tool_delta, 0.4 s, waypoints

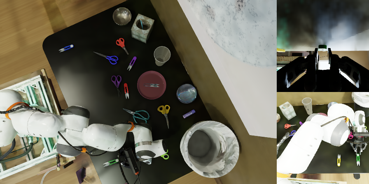R -137 1392 -244, -78 54 -31, 37 0 -93, 28. Camera 1414, -1 99 13, 100 1 0

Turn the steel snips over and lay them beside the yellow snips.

R458493468500502501506
